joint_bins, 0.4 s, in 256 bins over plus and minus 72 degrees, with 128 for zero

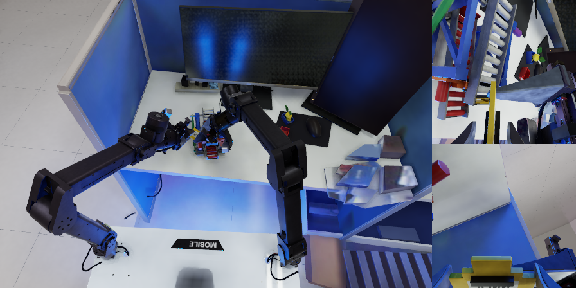R joints 25 118 109 -58 -48 146, 370 20 193, -10 75 -65, -91 20 36, 59. L joints -32 84 59 -7 11 -67, 365 49 204, 61 -57 -55, 20 -56 81, 22. Camera -171 -44 946, 56 0 -83, 4 -100 3

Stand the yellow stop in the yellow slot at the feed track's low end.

128 128 128 128 128 128 133 127 132 130 131 127 128 65
